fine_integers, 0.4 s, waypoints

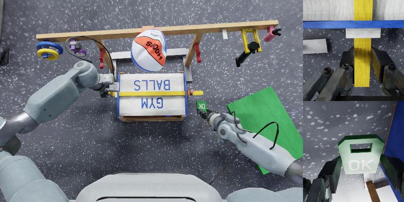R 376 -284 92, 48 17 -86, 2 98 21, 56. L 447 209 169, 0 -16 -99, -100 -2 0, 22. Camera 155 -8 1213, 24 1 -97, 0 -100 -1
37571,-28415,9208,918,26258,2694,5577,44699,20890,16892,21539,-21211,1783,2191

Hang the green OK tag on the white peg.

39913,-32087,14780,6154,25383,5949,4410,44692,20893,16885,21535,-21230,1781,844
